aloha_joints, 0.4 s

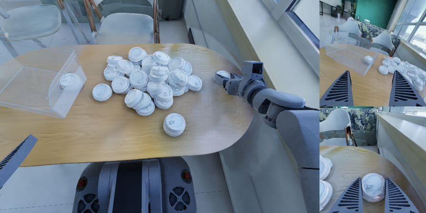R joints -65 -33 6 -93 30 -46 4, 686 -425 24, 82 0 -57, 0 -100 0, 66. L joints 141 -16 -8 -168 -17 32 -11, 358 250 186, 93 -2 -35, 10 -94 32, 119. Camera 254 -87 545, 48 -5 -88, -6 -100 3
[2.458, -0.287, -0.145, -2.941, -0.296, 0.555, -0.191, 0.99, -1.139, -0.568, 0.108, -1.628, 0.525, -0.795, 0.066, 0.55]

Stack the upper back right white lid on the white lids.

[2.458, -0.287, -0.145, -2.941, -0.296, 0.555, -0.191, 0.99, -1.139, -0.563, 0.109, -1.632, 0.524, -0.798, 0.059, 0.46]
